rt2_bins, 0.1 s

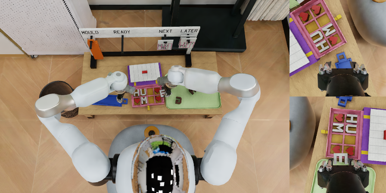R 453 -80 296, -1 17 -99, 98 20 2, 48. L 423 178 300, 1 0 -100, -92 38 -1, 67. Camera 32 32 1584, 29 1 -96, 0 -100 -1

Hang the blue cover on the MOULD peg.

0 123 143 124 128 128 122 163 128 146 126 128 129 142 49
